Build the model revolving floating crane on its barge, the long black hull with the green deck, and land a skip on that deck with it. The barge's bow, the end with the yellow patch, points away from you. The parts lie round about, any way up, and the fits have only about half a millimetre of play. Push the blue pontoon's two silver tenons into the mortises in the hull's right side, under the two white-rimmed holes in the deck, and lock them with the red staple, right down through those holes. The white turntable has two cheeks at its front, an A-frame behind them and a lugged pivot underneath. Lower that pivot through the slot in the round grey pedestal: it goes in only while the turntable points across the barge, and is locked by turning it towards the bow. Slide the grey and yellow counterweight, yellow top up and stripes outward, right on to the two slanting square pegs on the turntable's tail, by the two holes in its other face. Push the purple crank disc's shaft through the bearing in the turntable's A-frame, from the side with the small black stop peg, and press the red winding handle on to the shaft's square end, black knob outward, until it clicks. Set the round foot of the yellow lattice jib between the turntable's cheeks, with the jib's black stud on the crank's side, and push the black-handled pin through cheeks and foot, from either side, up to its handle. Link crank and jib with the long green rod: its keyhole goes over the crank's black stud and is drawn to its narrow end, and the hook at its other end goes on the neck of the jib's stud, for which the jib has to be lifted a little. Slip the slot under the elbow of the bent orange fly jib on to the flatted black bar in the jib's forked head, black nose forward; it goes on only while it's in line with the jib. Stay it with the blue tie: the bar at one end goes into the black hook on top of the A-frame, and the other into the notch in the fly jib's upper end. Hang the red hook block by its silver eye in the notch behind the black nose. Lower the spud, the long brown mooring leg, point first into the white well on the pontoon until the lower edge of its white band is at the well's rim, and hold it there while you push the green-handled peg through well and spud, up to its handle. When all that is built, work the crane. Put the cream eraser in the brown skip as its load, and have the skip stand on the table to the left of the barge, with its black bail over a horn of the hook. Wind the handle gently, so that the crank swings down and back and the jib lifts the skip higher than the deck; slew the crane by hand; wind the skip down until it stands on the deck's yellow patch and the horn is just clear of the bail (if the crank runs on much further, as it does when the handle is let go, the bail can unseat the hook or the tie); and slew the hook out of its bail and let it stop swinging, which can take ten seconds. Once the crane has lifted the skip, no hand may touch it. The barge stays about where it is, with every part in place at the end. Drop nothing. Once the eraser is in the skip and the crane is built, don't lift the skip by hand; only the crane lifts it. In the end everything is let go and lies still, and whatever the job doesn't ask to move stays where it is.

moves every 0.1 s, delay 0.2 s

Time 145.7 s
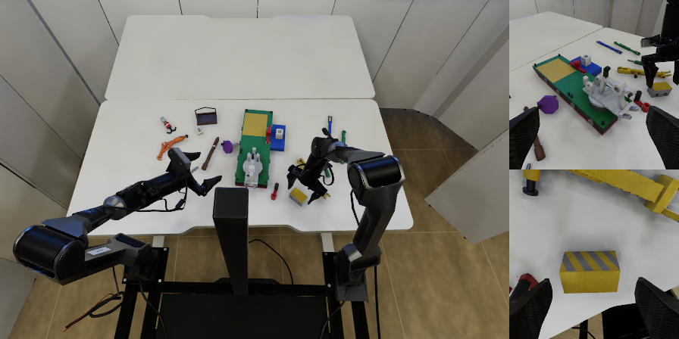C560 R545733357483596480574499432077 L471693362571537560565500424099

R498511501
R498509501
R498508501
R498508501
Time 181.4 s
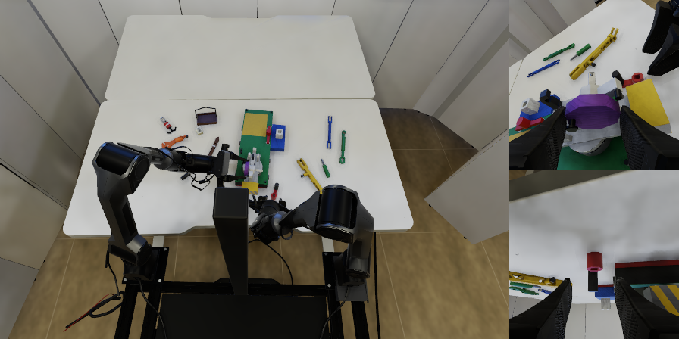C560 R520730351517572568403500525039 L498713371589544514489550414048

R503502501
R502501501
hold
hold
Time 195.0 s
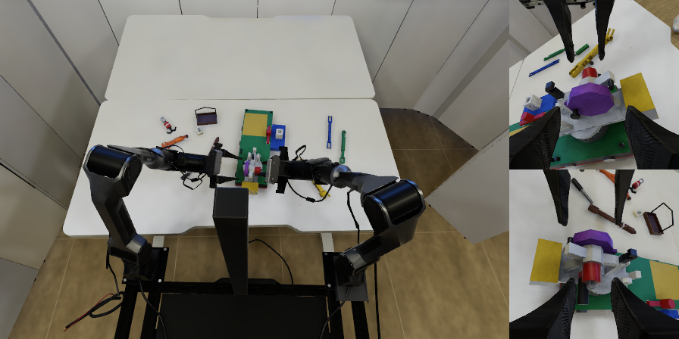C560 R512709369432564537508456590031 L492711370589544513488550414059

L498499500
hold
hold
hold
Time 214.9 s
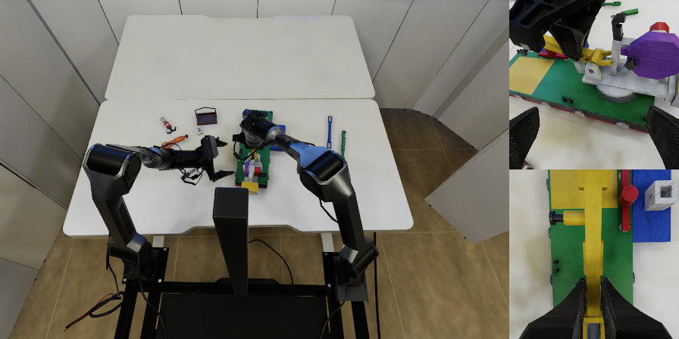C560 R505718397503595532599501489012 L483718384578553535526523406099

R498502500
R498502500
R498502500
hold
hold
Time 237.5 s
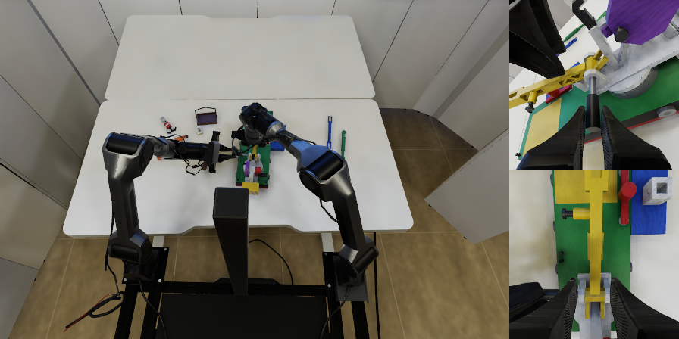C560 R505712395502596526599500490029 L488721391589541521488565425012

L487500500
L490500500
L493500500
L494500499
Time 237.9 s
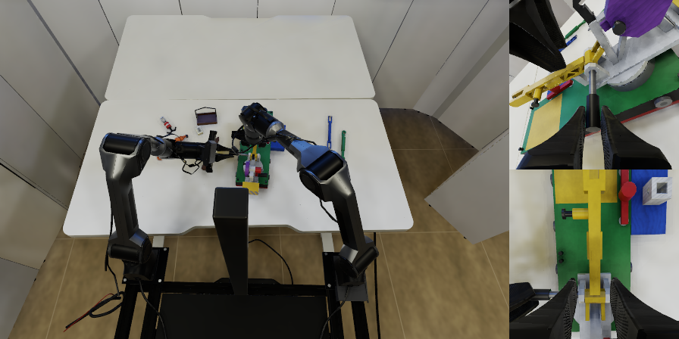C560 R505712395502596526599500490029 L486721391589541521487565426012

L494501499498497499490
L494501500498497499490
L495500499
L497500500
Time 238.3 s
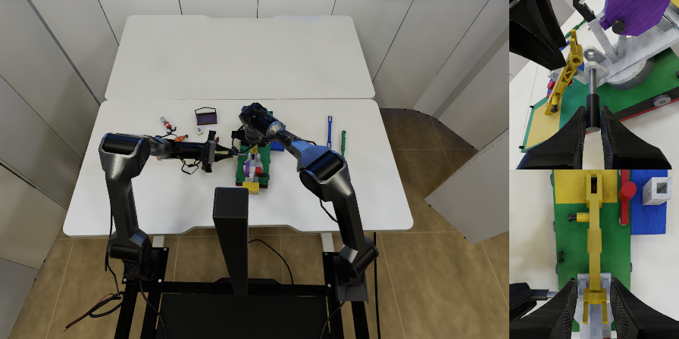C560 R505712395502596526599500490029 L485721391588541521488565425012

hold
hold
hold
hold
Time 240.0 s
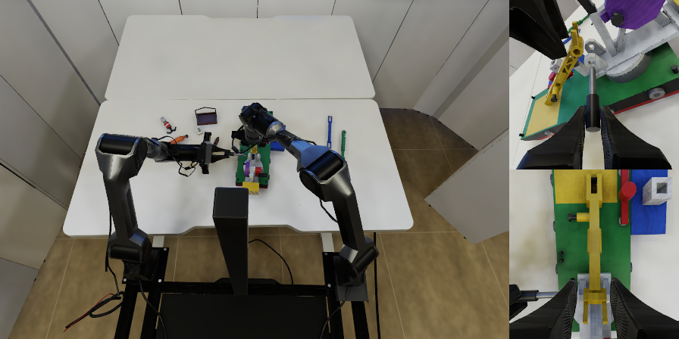C560 R505712395502596526599500490029 L482721391588541525492564423012

R500496500497499503500
R500493499494498506500
R496489499492497513500
R494484501490497518500
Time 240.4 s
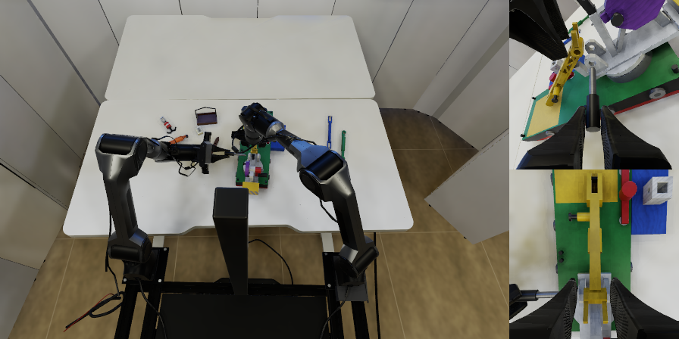C560 R505712395502597525600501490029 L482721391588541525491565424012

R496484503488499525500
R499486504486500529500
R507491507484503532500
R513496509483504533500
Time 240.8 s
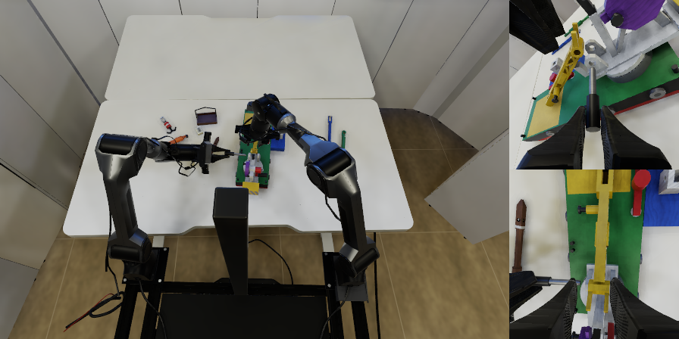C560 R505709395482598513598519490029 L482721391588541525491565424012

R518500514486505533505
R520502518489506534505
R519507520494505531500
R517512522498505528500
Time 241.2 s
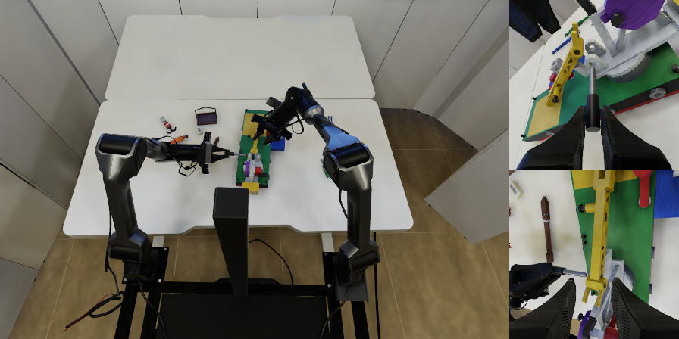C560 R511708398449586499584549479032 L482721391588541525491565424012

R503518517501504519500
R491521512502503513500
R489516508502502507500
R491509505501501504500
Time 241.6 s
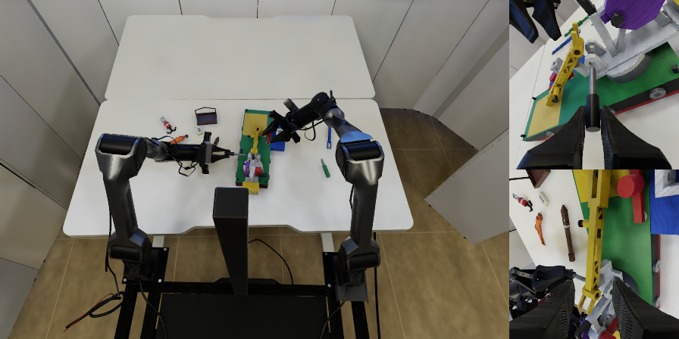C560 R516712403428570500567569472033 L482721391588541525491565424012

R495505503
R497503504
R498504504
R498504504
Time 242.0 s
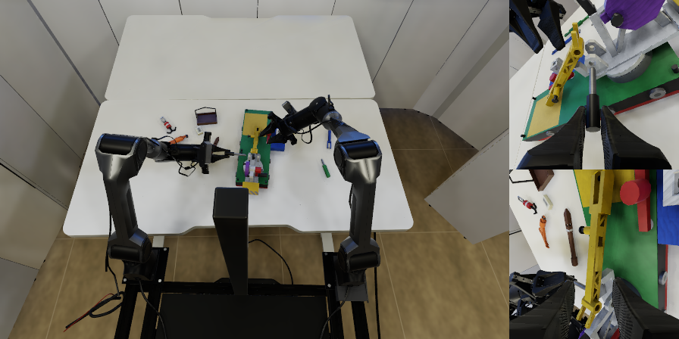C560 R514714404426567501564572473033 L482721391588541525491565424012

R498503503
R499501502
hold
hold
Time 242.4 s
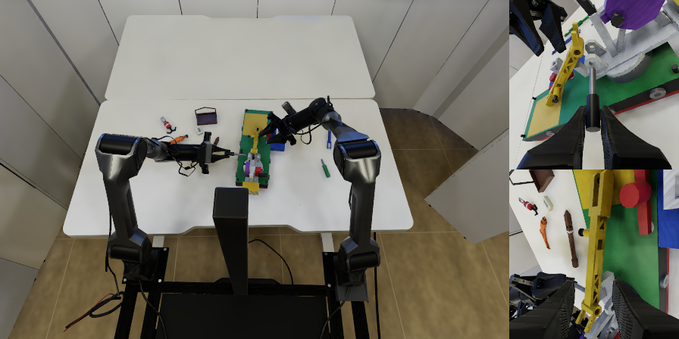C560 R514715404425566502563572472033 L482721391588541525491565424012

hold
R494506500498500498500
R488512499496500497500
R488511499495500497500
R489511499496500496500
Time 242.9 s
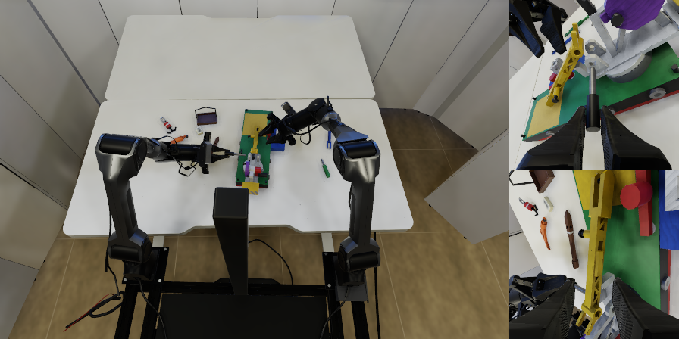C560 R513716404425566502563572472033 L482721391588541525491565424012

R492509500496500496500
R493508500497500497500
R494507499497500497500
R496505499497500497500
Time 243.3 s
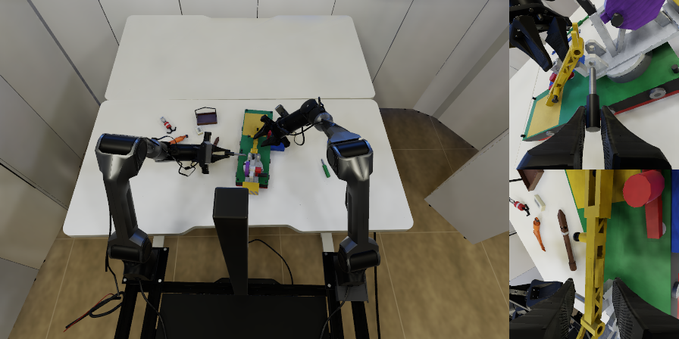C560 R508720404427568498565569468033 L482721391588541525491565424012

R496505499498500497500
R495505499498500497500
R495505499498500498500
R497503500
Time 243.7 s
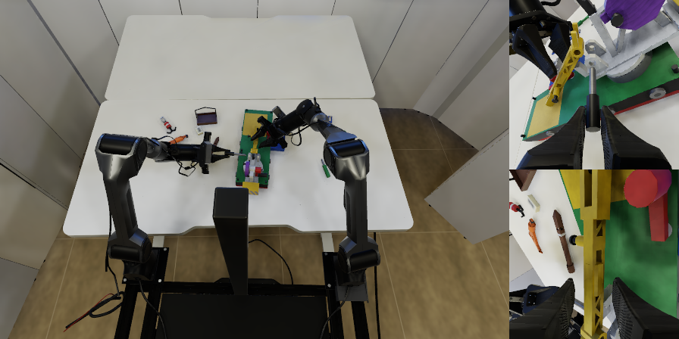C560 R506722404428569497566567466033 L482721391588541525491565424012

hold
R501500501499500498475
R501499501499500498475
R501499500500500499487
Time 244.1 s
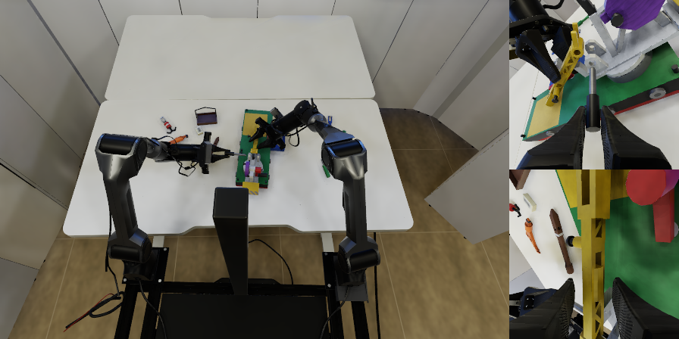C560 R505723404429570496567566466028 L482721391588541525491565424012

R501500498500499499491
R500500498499499500490
R500499498499499500490
R500499498
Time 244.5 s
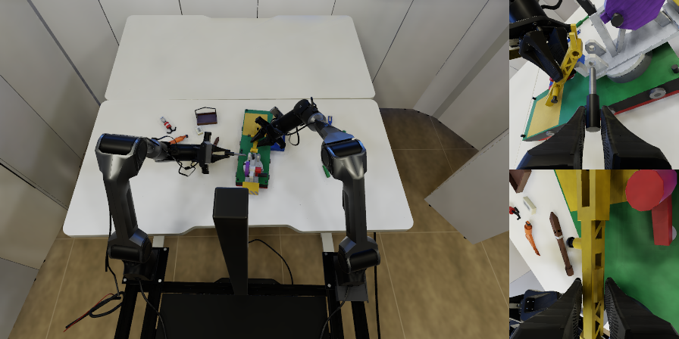C560 R505723404429571496567565465019 L482721391588541525491565424012

hold
hold
hold
hold
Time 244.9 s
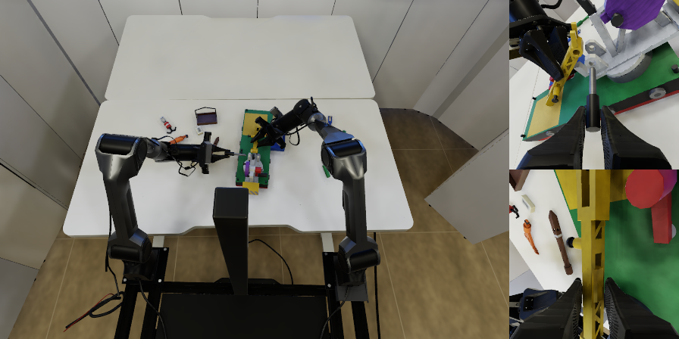C560 R505723404430571495568565465019 L482721391588541525491565424012

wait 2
R500495501504500500490
R500491502508500500490
R500488502515500499490
R500485504521500499490
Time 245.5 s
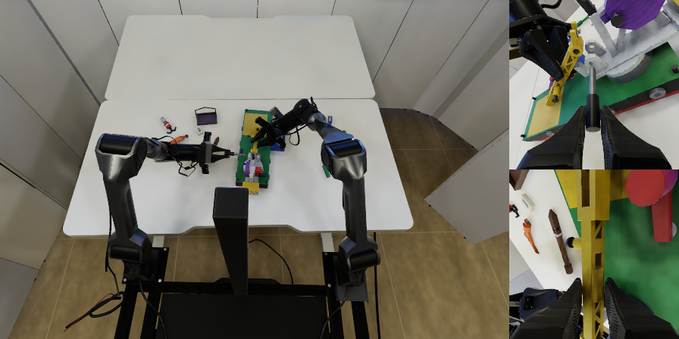C560 R505723404430571495568565466019 L482721391588541525491565424012

R500484506525501500490
R499483506526501500490
R499483505526501500490
R499483504527501500490
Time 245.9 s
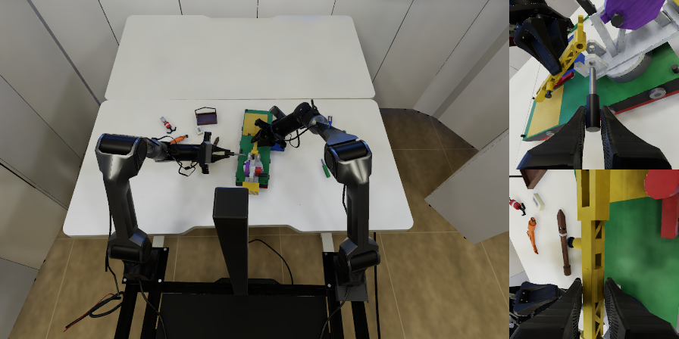C560 R505720403431572507570569479019 L482721391588541525491565424012

R500483503526501500490
R501483503526502500490
R501484503523502500490
R502486503520502499490
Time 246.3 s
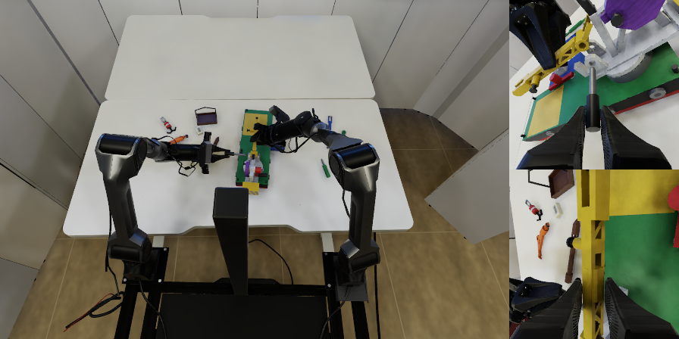C560 R505716402431568525570571499019 L482721391588541525491565424012

R502490503514502499490
R503494502509501499490
R503498502505501500490
R503500502504501500490
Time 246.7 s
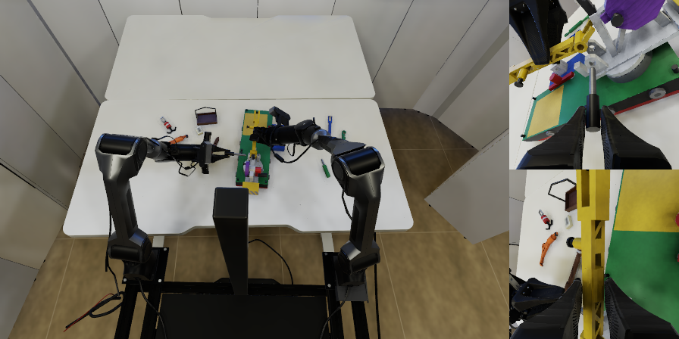C560 R504713403432563537571570512019 L482721391588541525491565424012

R503500502503502499490
R504500501
R504500501
R503499501
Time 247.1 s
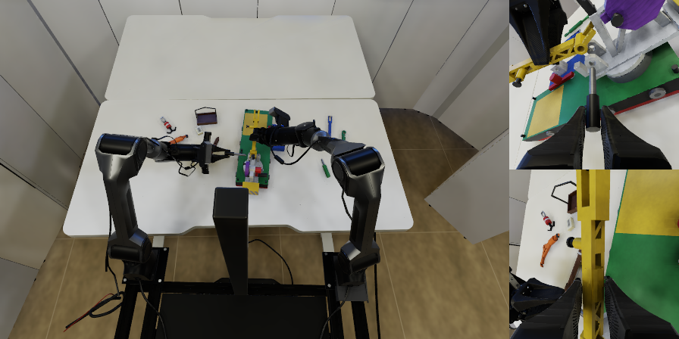C560 R504714403431561539570570514019 L482721391588541525491565424012

R503498501
R503498501
R502498501
R502497501
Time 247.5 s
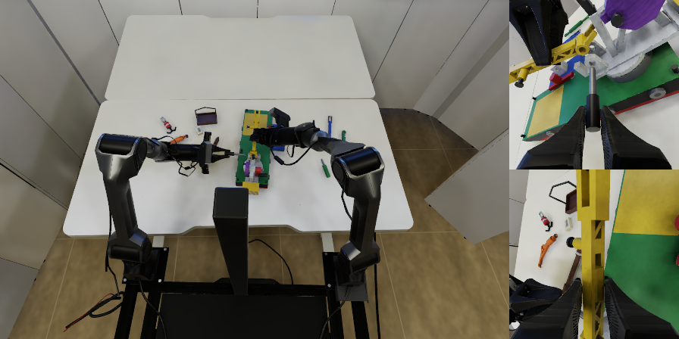C560 R505714403432562540571569513019 L482721391588541525491565424012

R501498500
hold
hold
hold
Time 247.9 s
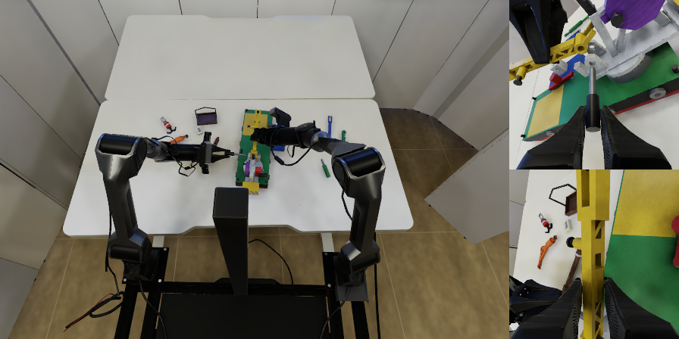C560 R505714403433562541571569514019 L482721391588541525491565424012

hold
R500501501
R501502502500500501490
R501502501
R500502501
R500503499
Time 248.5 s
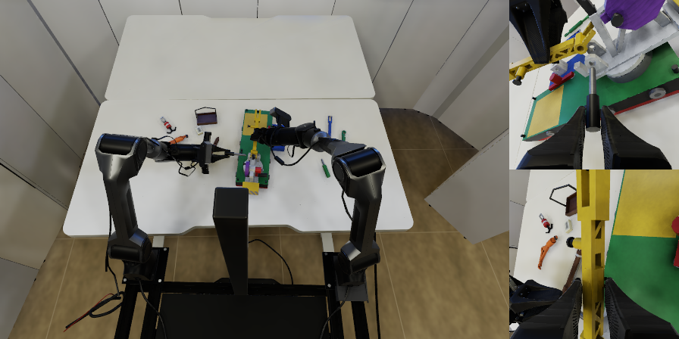C560 R505713403433561541571569514019 L482721391588541525491565424012

R500503499
R500503499
R500503499
R500503499
R500502500
R500502500
R500502500
hold
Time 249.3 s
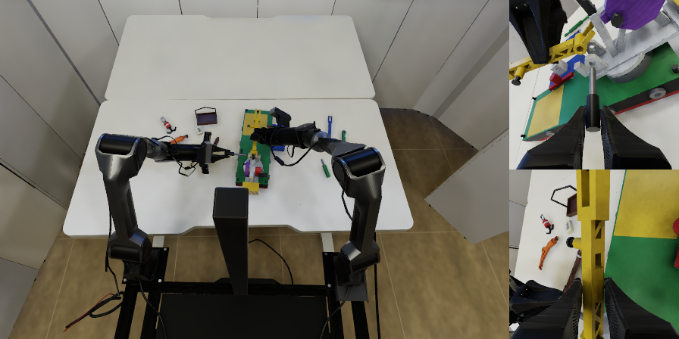C560 R505713403432561541571569514019 L482721391588541525491565424012

hold
R500501500
R500501500
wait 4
R500501500
hold
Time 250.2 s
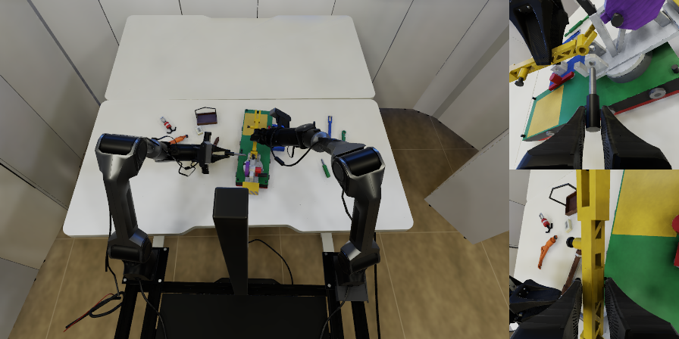C560 R505714403432561541571569514019 L482721391588541525491565424012

R500502500
R500503500
R500503500
R500502499
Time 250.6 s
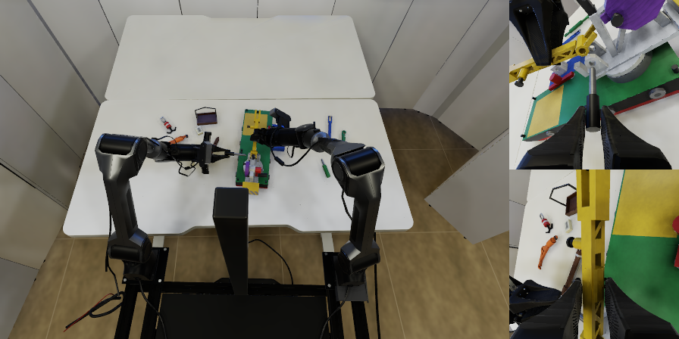C560 R505714403432561541571569514019 L482721391588541525491565424012

R500502499
R500502499
R500502499
R500502499
R500502499
R500502499
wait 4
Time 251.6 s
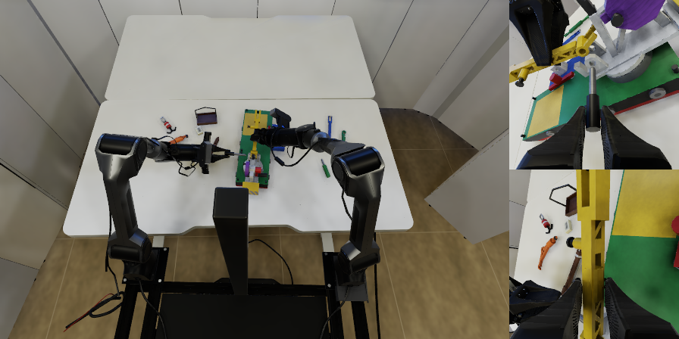C560 R505715403432561541571569514019 L482721391588541525491565424012

R500497501
R500497501
R500496501
R500496501
R500496501
R500496500
R500498500
R500499500
R499500500
R499501500
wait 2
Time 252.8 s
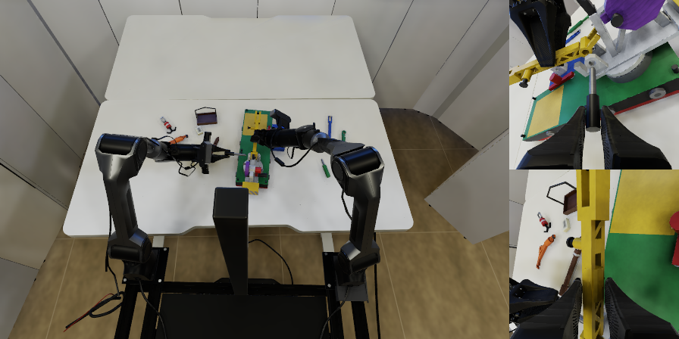C560 R505716403432561541571569514019 L482721391588541525491565424012

hold
hold
R501504500499500499490
R501507500
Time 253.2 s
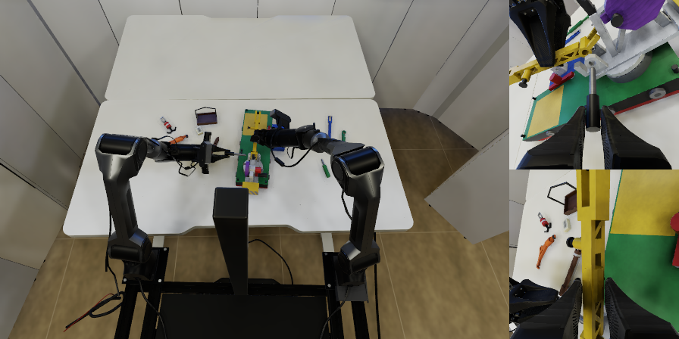C560 R505715403432561541571569514019 L482721391588541525491565424012

R501506500
R501508500
R500509500
R500509500
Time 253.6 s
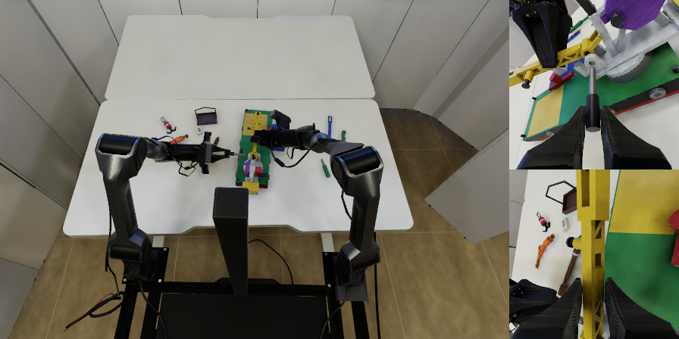C560 R505716403432561540571569514019 L482721391588541525491565424012

R500507500
R500504501
R500502501
R500502501
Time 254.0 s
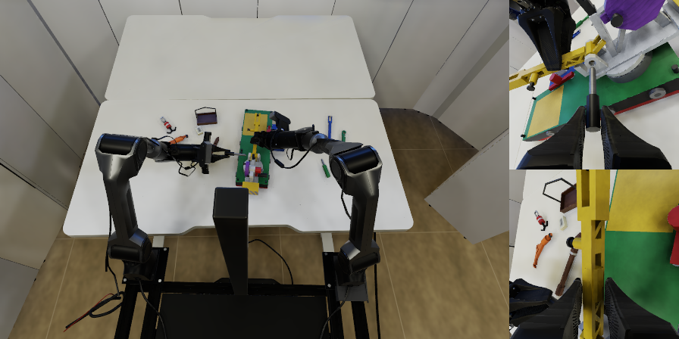C560 R505718403432562540571569514019 L482721391588541525491565424012

hold
hold
hold
hold
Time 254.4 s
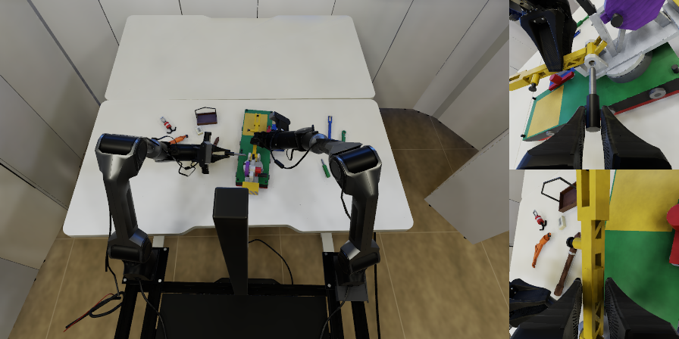C560 R505719403432562540571569513019 L482721391588541525491565424012

hold
R501499502501501501490 L503500500
R503499503 L506500499
R503499503 L506500499500500499490
L507501499
L506501499
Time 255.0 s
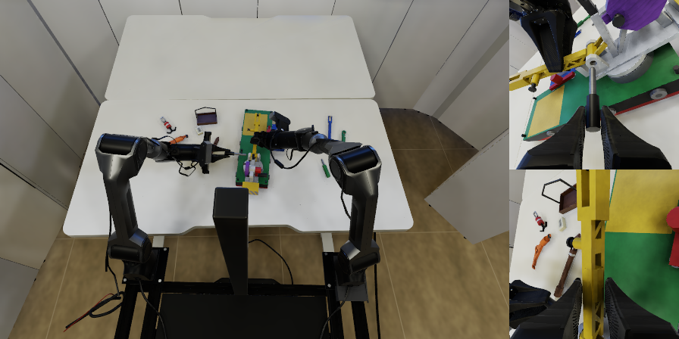C560 R505719403432561541571569514019 L482721391588540525492565424012

L504502499
L503502499
L502502499
L502502499
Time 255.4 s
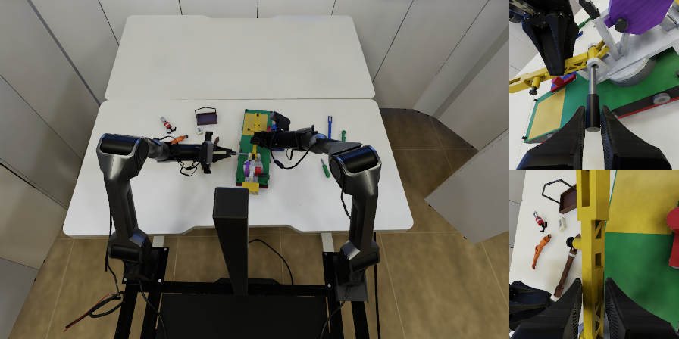C560 R505719404432561541571569514019 L483721391588540526493565424012

L502502499
L502502499
L501502499
L501502500
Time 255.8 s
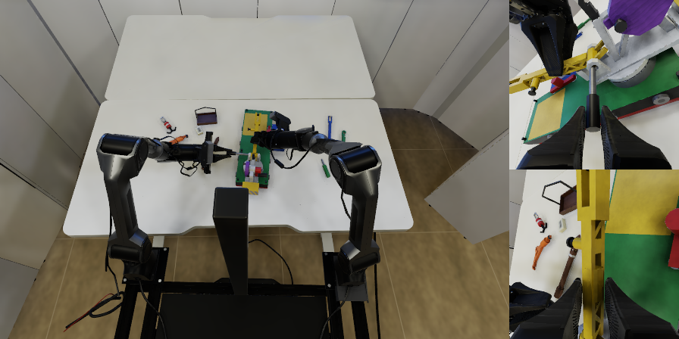C560 R505719404432561541571569514019 L484720391588540525492565424012

L500502500
L500502500
L500502500
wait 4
R499500499
R498500499 L501500500
R498500499
R498500498
R498501498499501500490 L500501501
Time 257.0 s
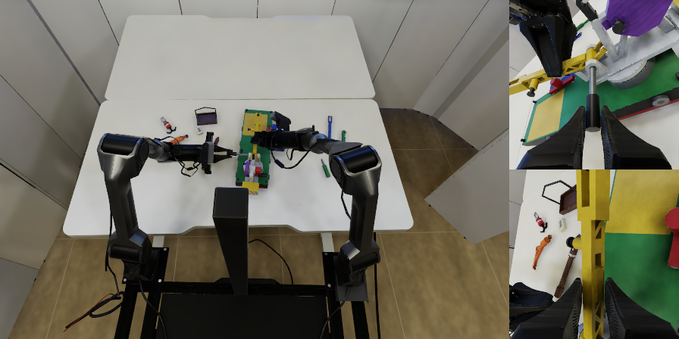C560 R505719404432561541571569514019 L484721391588540525492565424012

R498501498 L500501501500501501490
R498500498
R498500499
hold
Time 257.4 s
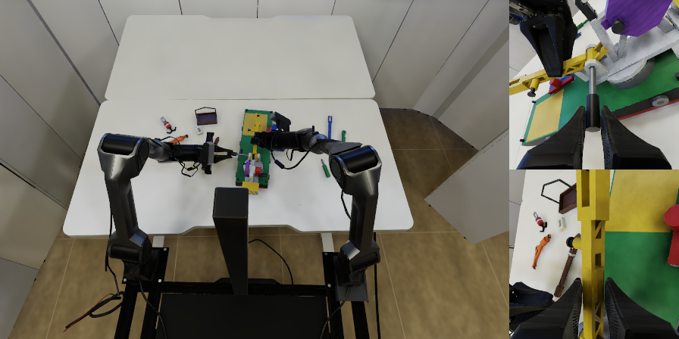C560 R505719403432561541571570513019 L484721391588540525492565424012

R498499500
hold
hold
hold
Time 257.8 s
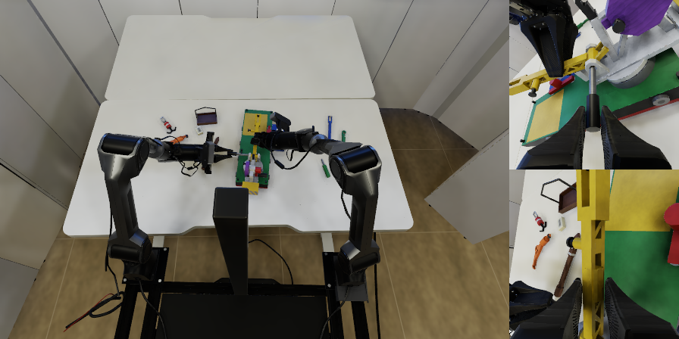C560 R505719403432561541571570513019 L484721391588540525491565424012

hold
L501500500
L503500501
L503500501
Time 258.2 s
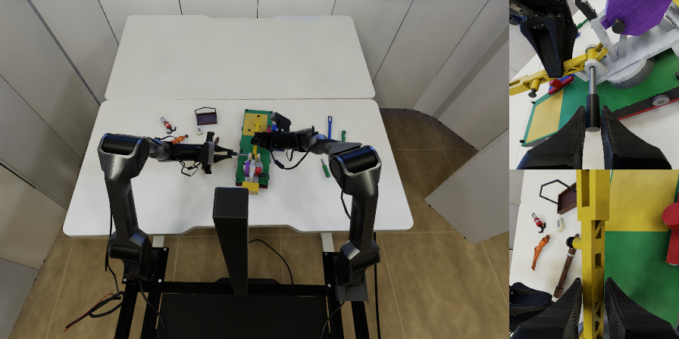C560 R505719403433562541571569512019 L485721391588540524491565424012

L503501500
L504500500
L505500500
L506500500
L507500500
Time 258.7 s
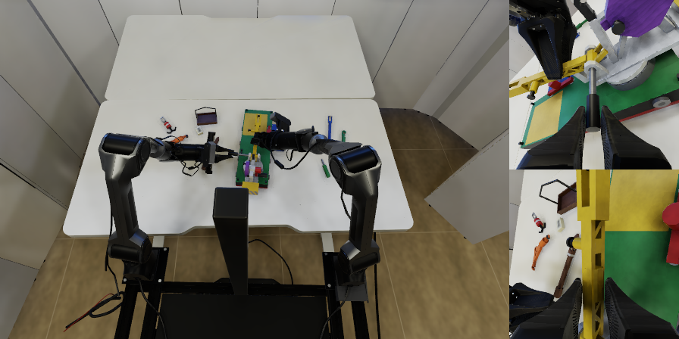C560 R505719403433562541571570512019 L485721391588541524491565424012

L507500500
L507500500
L505500500
L504500500
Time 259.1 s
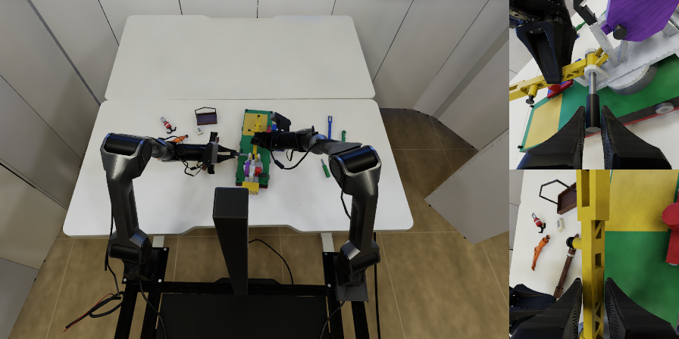C560 R506719403433562541571569511019 L487721391588541524491565424012

L503500500
L502500500
hold
hold
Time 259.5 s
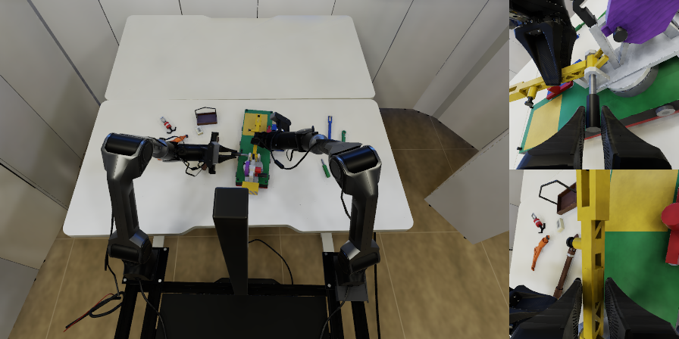C560 R506719403433562541571569511019 L488721391588541524491565424012

hold
hold
hold
hold
hold
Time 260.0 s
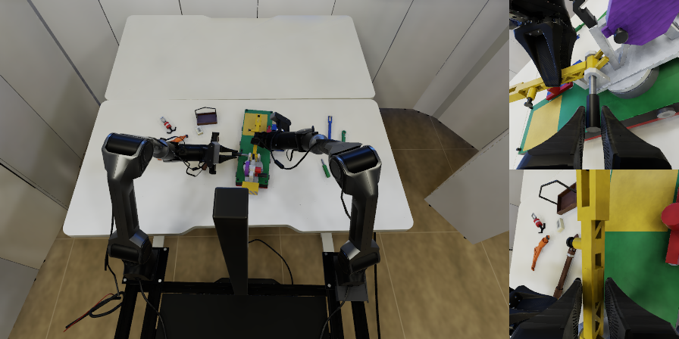C560 R506719403433562541571569511019 L489721391588541524491565424012

L503500500
L506500499
L506500499
L507500500
R500499499 L508500500
L507500500
L504500500
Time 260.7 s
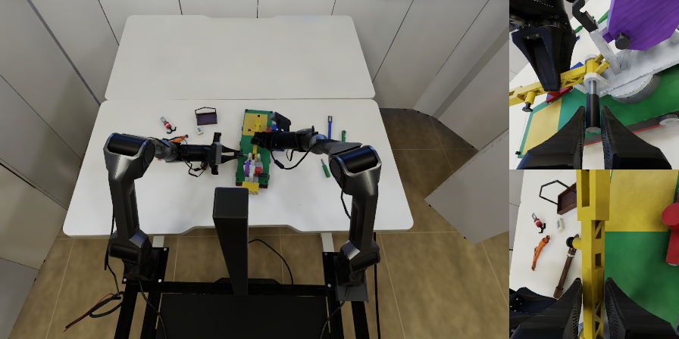C560 R506719403433562541571569511019 L491721390588540524491565424012

hold
hold
hold
L503500500
